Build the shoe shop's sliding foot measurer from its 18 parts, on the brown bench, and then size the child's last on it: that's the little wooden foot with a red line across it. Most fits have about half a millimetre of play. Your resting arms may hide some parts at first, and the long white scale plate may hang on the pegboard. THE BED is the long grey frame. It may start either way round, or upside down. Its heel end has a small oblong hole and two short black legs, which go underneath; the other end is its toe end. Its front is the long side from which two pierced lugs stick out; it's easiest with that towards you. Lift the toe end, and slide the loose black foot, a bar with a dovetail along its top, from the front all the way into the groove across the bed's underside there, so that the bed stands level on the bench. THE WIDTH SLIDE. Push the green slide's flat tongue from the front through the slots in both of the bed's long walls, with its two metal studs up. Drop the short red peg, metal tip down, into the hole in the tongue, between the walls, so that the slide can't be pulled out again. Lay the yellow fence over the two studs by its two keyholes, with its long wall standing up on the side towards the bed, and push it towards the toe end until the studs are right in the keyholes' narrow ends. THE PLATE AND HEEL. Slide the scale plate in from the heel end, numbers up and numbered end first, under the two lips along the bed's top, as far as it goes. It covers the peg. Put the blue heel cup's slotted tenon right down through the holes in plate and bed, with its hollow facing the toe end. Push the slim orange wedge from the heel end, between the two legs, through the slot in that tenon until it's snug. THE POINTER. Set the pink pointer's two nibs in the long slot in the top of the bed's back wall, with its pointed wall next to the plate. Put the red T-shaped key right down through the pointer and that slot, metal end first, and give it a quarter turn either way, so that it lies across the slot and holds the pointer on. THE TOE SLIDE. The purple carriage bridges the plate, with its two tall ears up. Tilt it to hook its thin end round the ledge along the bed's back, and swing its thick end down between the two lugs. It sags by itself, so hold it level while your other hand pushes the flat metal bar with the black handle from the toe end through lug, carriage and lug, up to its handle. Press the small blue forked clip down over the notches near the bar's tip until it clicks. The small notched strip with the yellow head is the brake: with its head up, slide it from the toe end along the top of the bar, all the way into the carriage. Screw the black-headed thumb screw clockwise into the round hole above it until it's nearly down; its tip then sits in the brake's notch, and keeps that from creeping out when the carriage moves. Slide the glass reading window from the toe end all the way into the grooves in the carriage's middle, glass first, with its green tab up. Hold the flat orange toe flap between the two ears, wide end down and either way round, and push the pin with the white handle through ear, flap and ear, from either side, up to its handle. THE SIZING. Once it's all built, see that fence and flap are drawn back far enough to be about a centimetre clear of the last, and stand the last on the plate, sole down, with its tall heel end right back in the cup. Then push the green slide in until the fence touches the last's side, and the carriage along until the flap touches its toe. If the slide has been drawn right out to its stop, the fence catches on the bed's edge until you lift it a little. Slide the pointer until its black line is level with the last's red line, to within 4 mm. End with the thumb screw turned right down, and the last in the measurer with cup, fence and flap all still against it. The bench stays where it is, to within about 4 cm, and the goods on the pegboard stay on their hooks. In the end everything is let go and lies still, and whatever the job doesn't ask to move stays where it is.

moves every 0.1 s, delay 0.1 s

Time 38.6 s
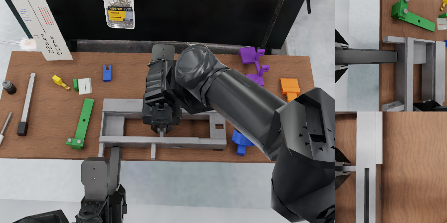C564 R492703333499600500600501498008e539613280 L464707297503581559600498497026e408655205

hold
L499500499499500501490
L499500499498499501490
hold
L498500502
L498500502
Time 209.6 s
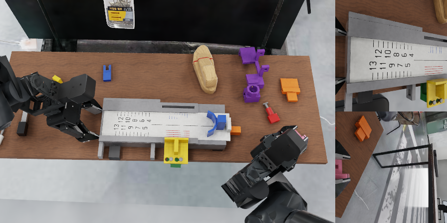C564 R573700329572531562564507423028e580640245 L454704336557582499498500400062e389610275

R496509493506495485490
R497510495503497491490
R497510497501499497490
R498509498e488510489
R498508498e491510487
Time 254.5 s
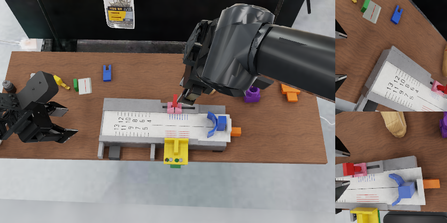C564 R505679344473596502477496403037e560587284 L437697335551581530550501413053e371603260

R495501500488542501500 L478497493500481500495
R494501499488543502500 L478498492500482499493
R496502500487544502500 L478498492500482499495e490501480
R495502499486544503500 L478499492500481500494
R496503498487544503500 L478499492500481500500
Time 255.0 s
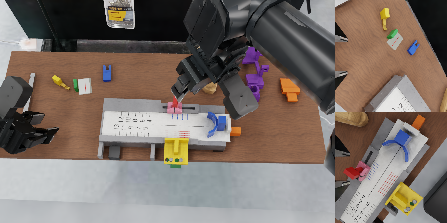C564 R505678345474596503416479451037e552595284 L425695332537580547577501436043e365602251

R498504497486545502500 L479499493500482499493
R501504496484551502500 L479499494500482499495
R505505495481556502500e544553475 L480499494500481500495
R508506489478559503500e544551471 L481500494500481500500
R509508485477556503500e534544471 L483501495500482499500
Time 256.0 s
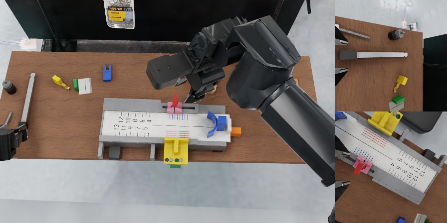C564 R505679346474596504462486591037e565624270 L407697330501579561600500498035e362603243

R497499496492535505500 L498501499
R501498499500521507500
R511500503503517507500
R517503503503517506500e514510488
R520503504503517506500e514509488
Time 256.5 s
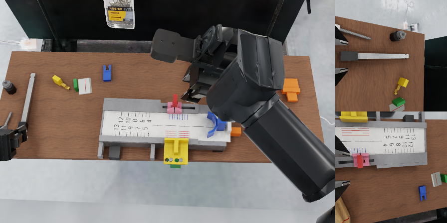C564 R508678347468594514514490598037e562631266 L407697330501579561600499499035e362603243

R521502505503516506500
R522504505503517507500
R523505505503517507500
R524505505502517506500
R524505506502517506500
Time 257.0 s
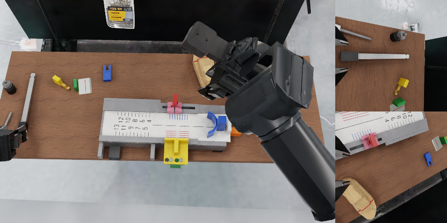C564 R519679351466588532545486588037e566637259 L407697330501579561600499499035e362603243

R523504507503517507500
R523505506503517507500
R523506506503517507500
R523506506503516508500e498511486
R523506506503516508500e497510487
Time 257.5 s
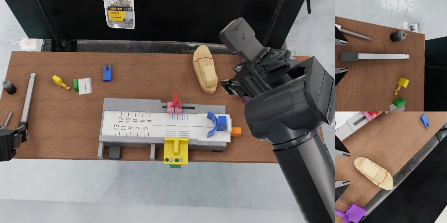C564 R532680355469582549571485569037e564643252 L407697330501579561600499499035e362603243

R526505507503517506500
R523505506503517507500
R521506506503517508500
R521507507503517508500
R519507507503516508500e491506493
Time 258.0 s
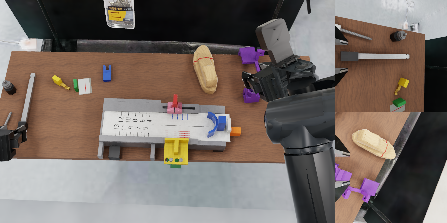C564 R546681360479574564590489542037e559647247 L407697330501579561600499499035e362603243

R510506503501510505500e501502496
R511506502501509503500
R513505505503511504500
R510507503502510505500
R505509502500508504500e500501498
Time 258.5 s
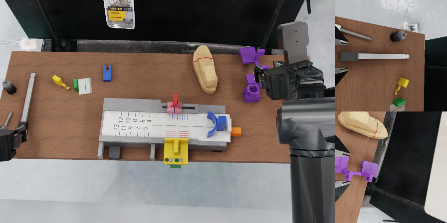C564 R554682363488569571597494522037e555649246 L407697330501579561600499499035e362603243

R503508503500506504500e505500499
R507506503501505502500
R506504505501505502500
R502507503500504502500
R502506504501504502500e506499500
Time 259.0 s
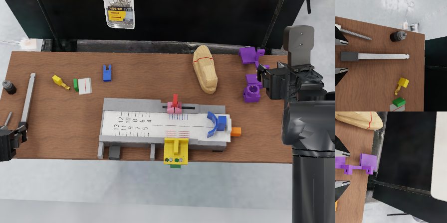C564 R556685365493567574599498511037e554649245 L407697330501579561600499499035e362603243

R501503503501503502500e512499499
R505503500
R502502500
hold
hold
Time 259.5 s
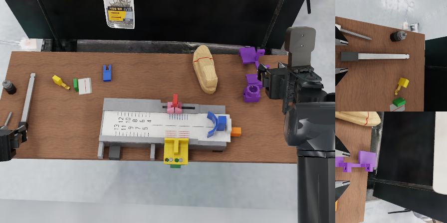C564 R557687366494566575600500508037e556649246 L407697330501579561600499499035e362603243

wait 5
R499508506 L500508505
R498516511 L500517511
R497518511 L500519511
R497516511e508492510 L499516509
R498512510e512492509 L499513507
R504511507 L499511506
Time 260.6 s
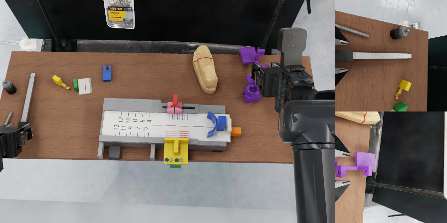C564 R555694371493566575600501508037e557647249 L407704334501579561600499499035e365607247

R502505504500500499463 L499506503500499501465
R500502501499500500463 L499502501500499501465
R500500500500500500475 L500501501500500500478
R500500500500500500482 L500501500500500500483
R500500500500500500482 L500501500500500500483
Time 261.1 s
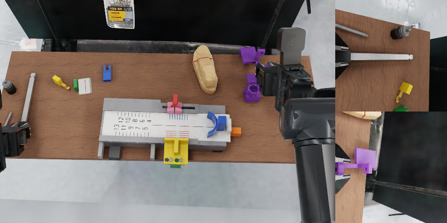C564 R556696372494567574600500508019e558646250 L407706335501579561600500500018e366609248

R500500499500500500482 L500501500500500501483
hold
hold
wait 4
R500494500 L500490499
R500488500 L500480499
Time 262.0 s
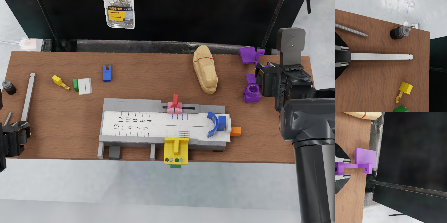C564 R556695372494567574600500508019e559646250 L407706335500579561600500500018e366609248

R501487502e511496502 L500482503
R501489502e513495502 L500489507
R504490502 L500496504
R501489502 L500496503
R499492502 L500496503
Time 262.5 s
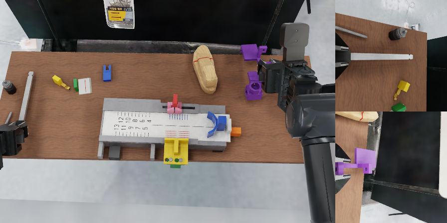C564 R556691372494567574600500508019e562645250 L407703334500580560600501500018e365607247

R500495502 L500496504
R500497502e506497502 L500496504
R500498502e506497502 L500496504
R502498502 L500496504
L500496503
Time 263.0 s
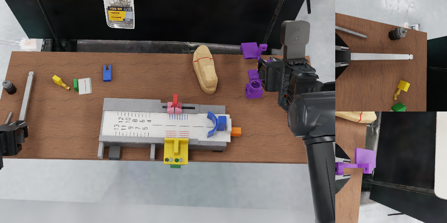C564 R556690372494567574600500508019e563644251 L407703334500580560600501500018e365607247

L500497502
L500498501
L500498501
L499498502
L499499502
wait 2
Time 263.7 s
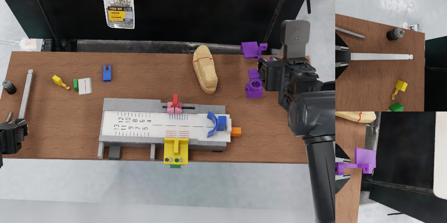C564 R556689372494567574600500508019e564644250 L407702335500579561600501500018e365606247

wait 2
R497490489 L501495497500504499490
R493480478 L502489494500508499490
R493477474501501500490 L500487493500509500490
R486482476 L501492495501510500490
R477484478502501501490e497509484 L501496495501512500490
R471484479e496508485 L500500493500512500490
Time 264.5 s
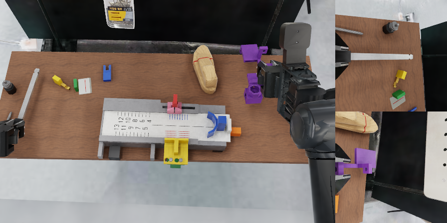C564 R551680363496566575600499506019e562648244 L408698333511579561599499484018e362603244

R473488480501500501490 L500500494499512500490
R469488482 L500500495499512501490
R467488482501501502490 L498500496500511501490
R466489484e487506492 L499501495500511500490
R465492484500501502490e489504494 L499501494500512500490
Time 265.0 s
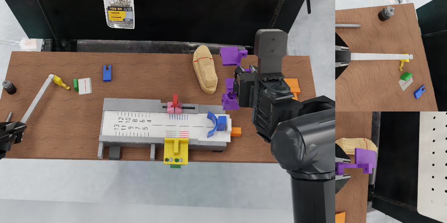C564 R537672355496564577600501505019e555652240 L409697331524578557592499462018e361600242

R468493485500501501490 L499501495500512500490
R464493485500501502490 L498501495500511500490
R462494484499501503490 L498501495500511501490
R463495484e485502496 L499501495500512501490
R463497484498500502490e495500500 L500501496500512500490
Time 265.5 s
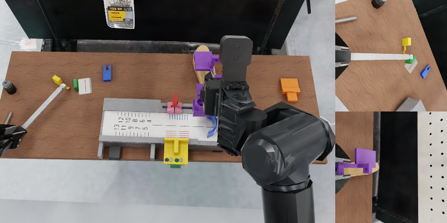C564 R520668348497564577600503501019e546653238 L409697328537578550581499442018e361599241

R466500485497501501490 L499501496500511500490
R467499487 L499501496500511500490
R464500486497501501490 L500501496500512500490
R464503485496501500490 L500501496500512500490
R465503486496500500490 L500501496500512500490
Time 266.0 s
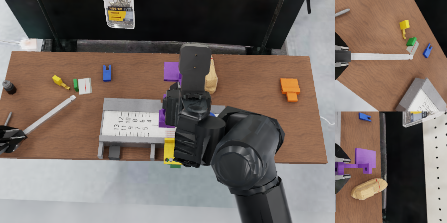C564 R502668341498568574600505498019e544653239 L409698326547578541566499425018e361599242

R465506486495500500490e499494513 L500501496500512500490
R466509487494500499490e499492516 L501501497500511500490
R468511488494500497490 L501501497501511500490
R481505494497500498490 L500501498500507500490
R486510499498499499490 L499502498500506500490
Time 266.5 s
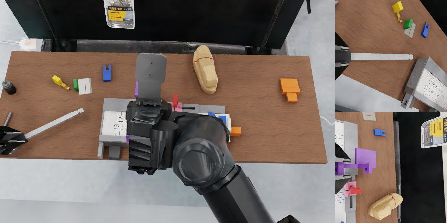C564 R486672335500575567600503496019e543650245 L410698324555578530549500413018e361600243

R489517502497500499490e506493513 L501502497500508500490
R488519501497499498490e507492514 L501502497500508500490
R494514503499499497490 L501501498500506500490
R493511501 L500501499500505500490
R495507500499500500490 L500501499500503500490
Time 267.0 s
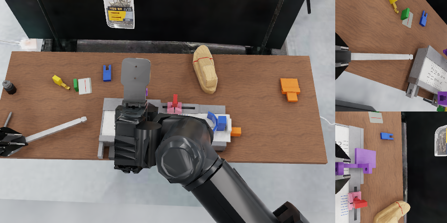C564 R481680336501577564600501497019e543648250 L410698323558578523537500407018e362601245

R496502500e508493511 L501502497500509500490
R497500500e513492514 L502502495500516499490
R503499503 L502503496500517499490e507513509
R502500501 L501504496500518500490e508514510
R500500500 L504505497500514500490
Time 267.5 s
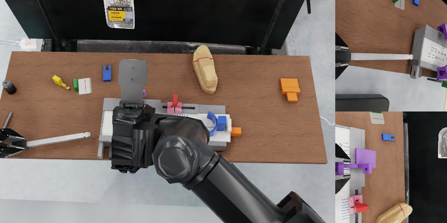C564 R480681336501578563600501497019e546645253 L411698321563577508514500401018e365604248

Re508494509 L504506498500511500490
Re510492511 L505505497500511500490
R503499503 L503505498500506500490
R501499502 L501503499
L500502498
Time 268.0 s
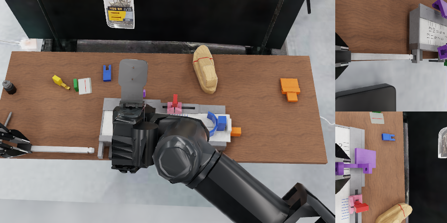C564 R480681336501578563600501496019e549644255 L413700320564577498497500400018e368608253

L500502498
L500502498
L500502498
L501501498
L501501497
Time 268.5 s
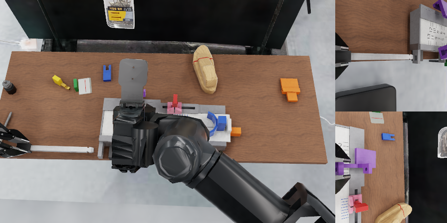C564 R480681336501578563600501496019e549644256 L412700320563577498497500400018e368608253

L501501497
L500502498
L500502498
L500502498
L500502498
L500502498
R500503499 L500502498
R501506498500499499490 L500502499
R501505498
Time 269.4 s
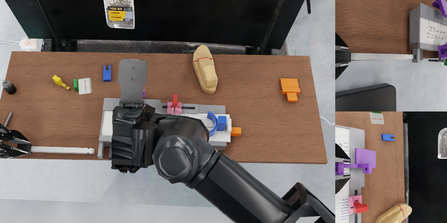C564 R480681336501578563600501497019e549643256 L413700320564577498496500400018e368608253

R502505496e508496504
R502504495e510496504
R504501498
R502499500
hold
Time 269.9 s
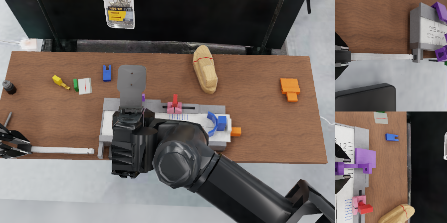C564 R480683334501578563600500498019e551643256 L413700320564577498497500400018e368609253

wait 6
R501500498
R501501497
R500501496501500500490
R500502495
R499505493505499500490e510501497
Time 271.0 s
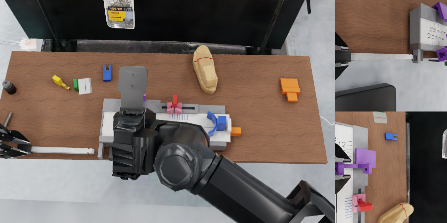C564 R480682333501577564600500497019e552643256 L413700320564577498497500400018e369609253

R500509492509500500490e512503494
R500510492510499499490
R500511492509499500490
R500509493505499500490
R501509494504500500490
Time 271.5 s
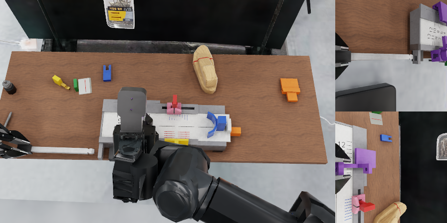C564 R480685331501566575600500498018e556645252 L413700320564577498497500400018e369609253

R499507496506500500490
R499508494504500500490
R500509495504500500490
R501509495506500500490
R501509495504500499490
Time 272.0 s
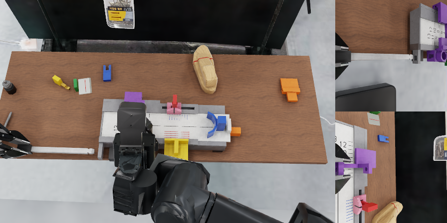C564 R480687330501558582600501497019e556647249 L413700320564577498497500400018e369609253

R501507496
R501507497
R501507497
R501507497
R501507497
R501507497
R501507497
R501507497
R501507497
R501507497
R501507497
R501507497
R501507497
R501503499497499499490
R501500500496499500490
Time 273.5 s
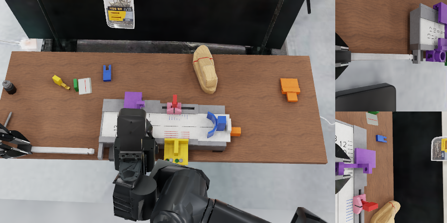C564 R480687330502555583600501497019e556647248 L413700320564577498497500400018e369609253

R501496502494500500490
R501493504493500500490
R499491508492500500490
R499490510490500500490
R499490510490500500490
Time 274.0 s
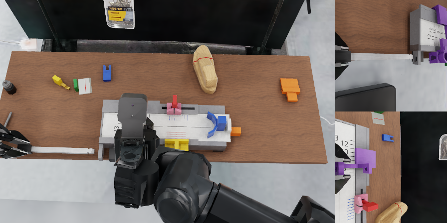C564 R480686331501567574600501498019e556645252 L413700320564577498497500400018e369609253

R500491510491500500490
R499494509491500500490
R499495509491501500490
R499496506496501500490
R499497504e502494507
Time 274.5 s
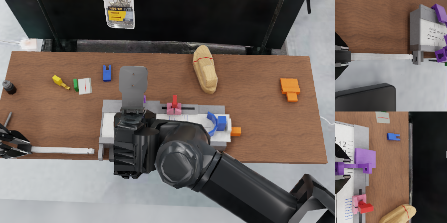C564 R480683334501579562600501498019e553641258 L413700320564577498497500400018e369609253

Re504496504
R502500501
hold
hold
hold
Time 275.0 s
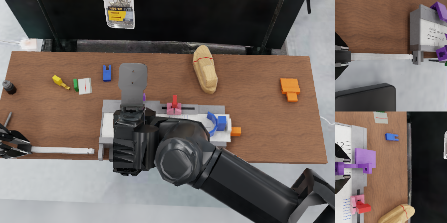C564 R480683334501578562600501498019e553640260 L413700320564577498497500400018e369609253

hold
R500501499
R500501497
R500501496
R500501496
R500501497e504496504
R500501498e504496504
hold
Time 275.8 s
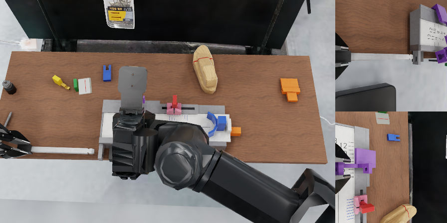C564 R480683333501578562600501498018e554639260 L413700320564577498497500400018e369609253

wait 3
R500499500
R500498499
hold
R500499499e505494506
R500500498e506493506
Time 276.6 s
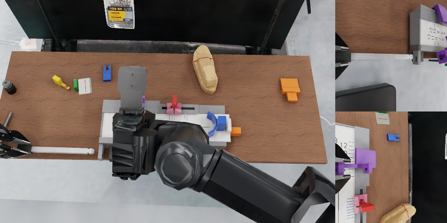C564 R480682332501579562600501498019e555639260 L413700320564577498497500400018e369609253

hold
hold
hold
hold
R500502498503499500490
R500504496507499500490
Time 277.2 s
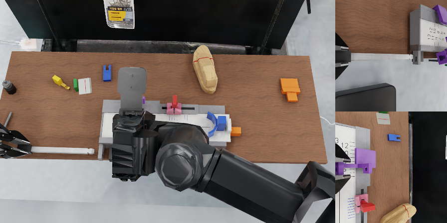C564 R480682332501578563600500498019e556638261 L413700320564577498497500400018e369609253

R500506494509500501490
R499507493509500501490
R499507494508500501490
R499507494508500501490
R499505496505499500490
